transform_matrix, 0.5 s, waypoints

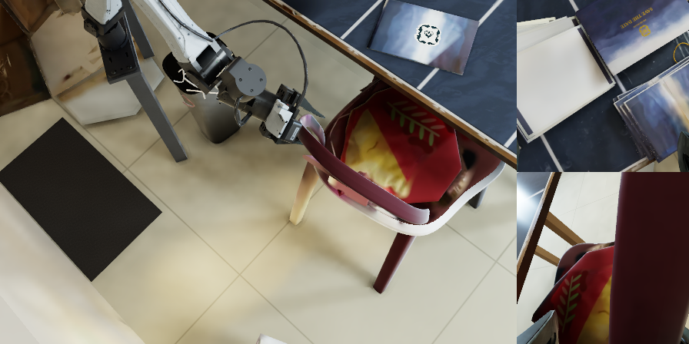R 343 -650 63, 72 -50 -48, -69 -51 -51, 59. L 285 277 302, 48 2 -88, -1 -100 -2, 98. Camera 174 -1089 949, 4 40 -92, 94 -32 -10
right matrix: -0.008 -0.695 0.719 0.343 -0.701 -0.509 -0.500 -0.650 0.713 -0.508 -0.483 0.063; gripper: 0.059
left matrix: 0.880 -0.011 0.476 0.285 -0.021 -1.000 0.016 0.277 0.475 -0.024 -0.880 0.302; gripper: 0.098

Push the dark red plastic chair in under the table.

right matrix: 0.075 -0.312 0.947 0.340 -0.735 -0.659 -0.159 -0.648 0.674 -0.684 -0.279 0.057
left matrix: 0.880 -0.011 0.475 0.284 -0.021 -1.000 0.016 0.277 0.475 -0.024 -0.880 0.302
